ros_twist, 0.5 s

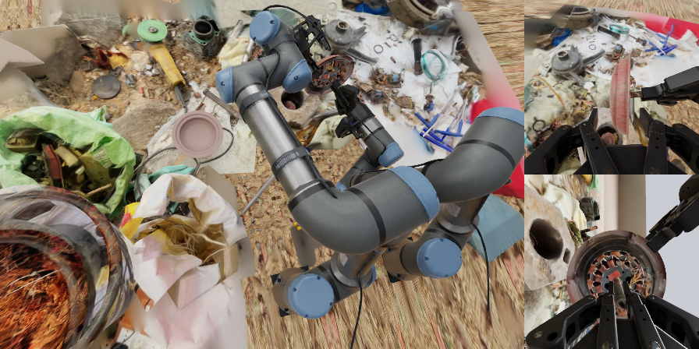R 620 -61 206, 96 27 -11, 11 1 99, 15. L 677 15 261, 11 -68 -72, -98 -20 4, 63. Camera 143 426 1051, 25 -18 -95, -24 -96 12

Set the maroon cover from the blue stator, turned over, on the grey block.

right_twist: {linear: {x: 0.000, y: 0.000, z: 0.000}, angular: {x: 0.00, y: 0.00, z: 0.00}}
right_gripper: {position: 0.000}
left_twist: {linear: {x: 0.005, y: -0.038, z: -0.039}, angular: {x: 0.00, y: 0.00, z: 0.00}}
left_gripper: {position: 0.063}
